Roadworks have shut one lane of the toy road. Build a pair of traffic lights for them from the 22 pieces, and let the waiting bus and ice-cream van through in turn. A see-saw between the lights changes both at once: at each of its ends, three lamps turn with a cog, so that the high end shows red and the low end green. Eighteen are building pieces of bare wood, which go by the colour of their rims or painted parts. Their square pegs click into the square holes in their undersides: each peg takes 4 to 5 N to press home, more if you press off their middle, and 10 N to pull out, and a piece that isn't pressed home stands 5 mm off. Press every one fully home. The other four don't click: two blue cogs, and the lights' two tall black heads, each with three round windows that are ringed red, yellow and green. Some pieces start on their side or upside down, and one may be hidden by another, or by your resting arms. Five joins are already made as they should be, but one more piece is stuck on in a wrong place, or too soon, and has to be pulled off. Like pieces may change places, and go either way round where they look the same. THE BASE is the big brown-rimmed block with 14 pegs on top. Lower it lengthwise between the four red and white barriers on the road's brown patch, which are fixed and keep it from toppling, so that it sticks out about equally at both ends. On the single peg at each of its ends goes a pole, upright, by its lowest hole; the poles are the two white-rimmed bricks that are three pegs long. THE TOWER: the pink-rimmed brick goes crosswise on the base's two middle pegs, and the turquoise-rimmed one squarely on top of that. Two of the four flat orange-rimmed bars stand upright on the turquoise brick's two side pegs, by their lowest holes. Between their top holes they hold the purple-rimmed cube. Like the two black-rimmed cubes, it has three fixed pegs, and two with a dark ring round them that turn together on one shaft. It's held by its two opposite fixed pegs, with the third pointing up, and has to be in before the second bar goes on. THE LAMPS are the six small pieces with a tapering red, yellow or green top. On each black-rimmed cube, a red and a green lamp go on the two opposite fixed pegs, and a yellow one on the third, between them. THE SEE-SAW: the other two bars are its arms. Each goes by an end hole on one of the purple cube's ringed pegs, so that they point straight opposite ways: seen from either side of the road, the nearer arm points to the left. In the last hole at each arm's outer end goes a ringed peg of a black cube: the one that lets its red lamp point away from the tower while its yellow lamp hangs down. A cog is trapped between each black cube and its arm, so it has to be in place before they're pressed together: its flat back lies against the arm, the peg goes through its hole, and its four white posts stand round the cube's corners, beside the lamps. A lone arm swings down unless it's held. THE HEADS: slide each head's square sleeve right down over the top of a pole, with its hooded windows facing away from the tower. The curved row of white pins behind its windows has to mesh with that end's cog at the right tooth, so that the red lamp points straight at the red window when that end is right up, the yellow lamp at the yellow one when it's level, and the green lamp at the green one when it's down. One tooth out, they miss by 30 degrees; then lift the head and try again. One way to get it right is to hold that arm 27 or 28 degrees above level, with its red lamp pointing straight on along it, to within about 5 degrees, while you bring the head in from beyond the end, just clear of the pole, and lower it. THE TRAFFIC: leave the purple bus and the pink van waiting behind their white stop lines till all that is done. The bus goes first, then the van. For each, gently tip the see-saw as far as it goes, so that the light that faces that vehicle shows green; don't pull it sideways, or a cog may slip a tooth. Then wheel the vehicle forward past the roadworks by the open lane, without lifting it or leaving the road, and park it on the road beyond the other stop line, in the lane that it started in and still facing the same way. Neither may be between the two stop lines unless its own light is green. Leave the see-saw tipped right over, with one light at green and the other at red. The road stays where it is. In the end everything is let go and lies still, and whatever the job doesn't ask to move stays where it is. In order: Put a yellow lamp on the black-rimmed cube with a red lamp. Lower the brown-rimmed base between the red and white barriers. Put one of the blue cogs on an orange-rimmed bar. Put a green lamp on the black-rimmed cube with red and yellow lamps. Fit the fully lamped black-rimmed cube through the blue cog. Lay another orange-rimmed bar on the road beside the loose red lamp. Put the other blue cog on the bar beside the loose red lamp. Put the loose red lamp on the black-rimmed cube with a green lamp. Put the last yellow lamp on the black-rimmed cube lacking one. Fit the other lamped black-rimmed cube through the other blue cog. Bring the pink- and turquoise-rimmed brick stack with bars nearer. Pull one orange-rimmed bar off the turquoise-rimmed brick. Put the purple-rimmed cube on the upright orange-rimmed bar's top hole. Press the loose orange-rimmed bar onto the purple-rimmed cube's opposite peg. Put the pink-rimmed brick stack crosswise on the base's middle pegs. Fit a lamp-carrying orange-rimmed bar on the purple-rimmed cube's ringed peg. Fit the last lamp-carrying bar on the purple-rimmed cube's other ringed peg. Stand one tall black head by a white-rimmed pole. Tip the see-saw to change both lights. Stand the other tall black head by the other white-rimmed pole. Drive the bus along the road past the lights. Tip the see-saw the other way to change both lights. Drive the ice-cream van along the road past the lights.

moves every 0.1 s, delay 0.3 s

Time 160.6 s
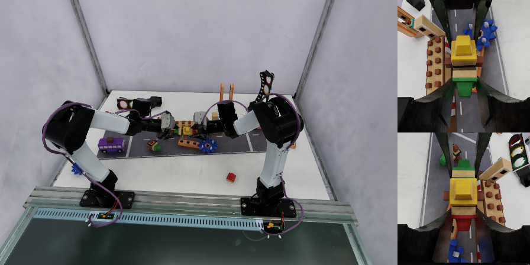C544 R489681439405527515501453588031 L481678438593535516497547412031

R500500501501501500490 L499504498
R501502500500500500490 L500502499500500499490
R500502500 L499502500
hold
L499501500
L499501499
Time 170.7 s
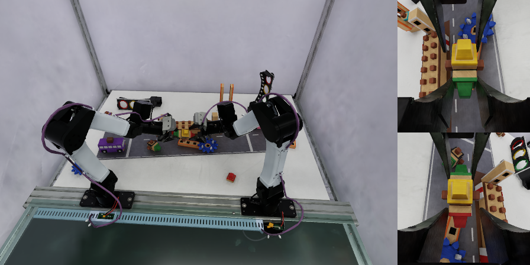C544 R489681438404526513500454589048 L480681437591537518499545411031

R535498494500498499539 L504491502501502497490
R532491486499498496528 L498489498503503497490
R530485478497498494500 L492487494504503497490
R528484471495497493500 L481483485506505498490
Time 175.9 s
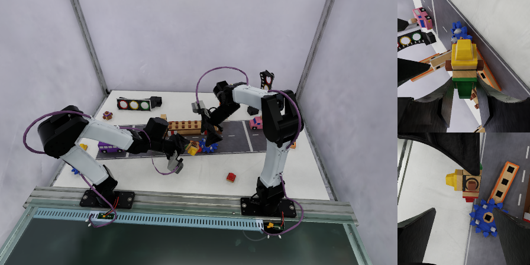C544 R504675423427566482482506598087 L489686423580556524447583485031

L515480505502500493490
L515480505502500493490
L514481505502500493490
L510486503501500495490
L505494501
L502499500
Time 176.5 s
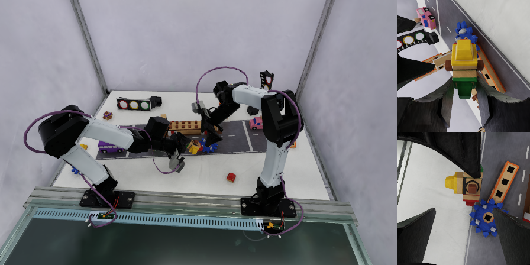C544 R504675423427566482482506598087 L491683424581553525449585486031

hold
hold
hold
hold
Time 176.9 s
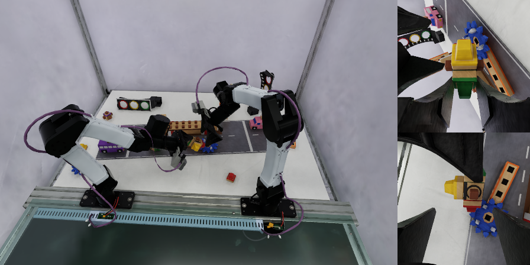C544 R504675423427566482482506598087 L493681424583550525452586486031

R496504499
R492507498
R489511497499501500500
R488514496
R489517496498503500500
R490520494497504500500
R491520495497504500500
R492518496498503500500
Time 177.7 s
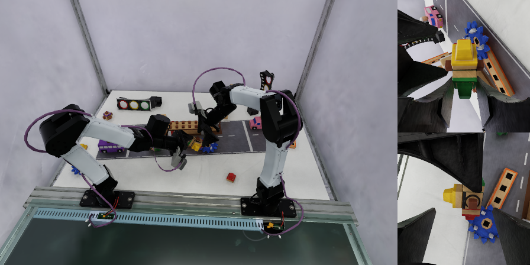C544 R500676423426565482481505598087 L493681425583550525452586486031

R493515497498503500500
R496513498
R497513497498502499500
R497514496
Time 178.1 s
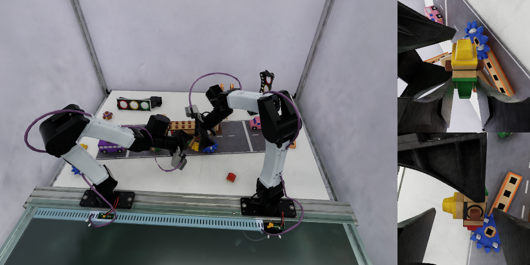C544 R496679422426565483483506598087 L493681425583550525452586486031

R496515495
R497516494498502499500
R500514495498502499500
R502512496
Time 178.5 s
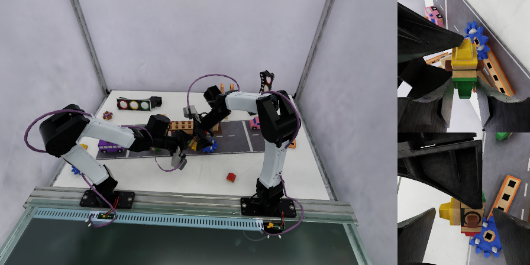C544 R495680422425565484484506599087 L493681424583550525452586486031

R502509497
R503508497
R503509496
R503509496
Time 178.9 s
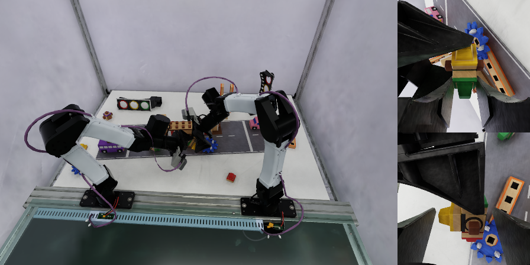C544 R493682422425565484485507599087 L493681424583550525452586486031

R503509496
R503509496
R503509495
R504509495
R504509495
R504509495
R504509495
R504509495
R503507496
R501503499
hold
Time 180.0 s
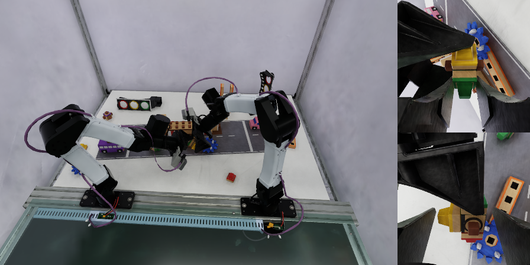C544 R493683421425565484485507599087 L493681424583550525452586486031

hold
hold
hold
R500499500500500500460
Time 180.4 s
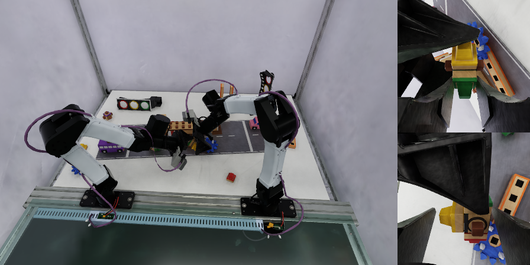C544 R494684421426565483485508599087 L493681424583550525452586486031

R500500500500500500460
R500500500500500500460
R500500500500500500460
R500500500500500500460
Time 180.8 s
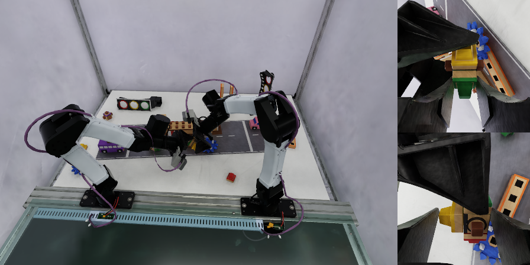C544 R494684421426565484485508599070 L493681424583550525452586486031

R501499500500500500460
hold
hold
hold
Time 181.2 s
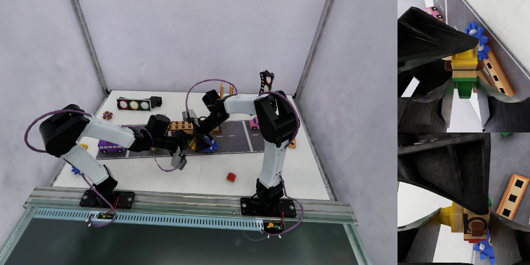C544 R494684421426565484485508599064 L493681424583550525452586486031

hold
L500500500500500500518
L500500500500500500518
L500500500500500500517
hold
L498502499
L498503499
L498503499
